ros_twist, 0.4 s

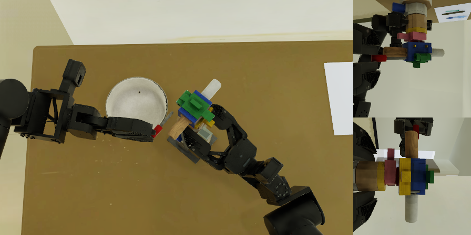R 417 -78 199, 68 69 26, 71 -70 1, 47. L 370 20 281, -26 -96 2, 0 2 100, 12. Camera 154 -16 1156, 27 -3 -96, -10 -100 0

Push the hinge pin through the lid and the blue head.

right_twist: {linear: {x: 0.000, y: 0.000, z: 0.000}, angular: {x: 0.00, y: 0.00, z: 0.00}}
right_gripper: {position: 0.002}
left_twist: {linear: {x: 0.015, y: -0.014, z: -0.001}, angular: {x: 0.01, y: 0.00, z: 0.00}}
left_gripper: {position: 0.000}
